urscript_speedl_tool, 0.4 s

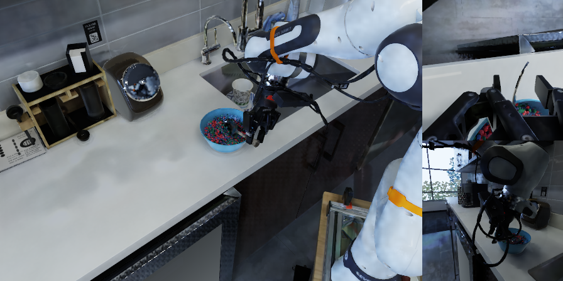R 133 767 720, -21 90 -39, -77 -40 -50, 45. Camera 1022, 0 73 68, 100 0 0

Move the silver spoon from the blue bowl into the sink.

speedl(in_tool([0.001, 0.000, 0.001, 0.00, 0.00, 0.00]), a=5)
rq_move(128)
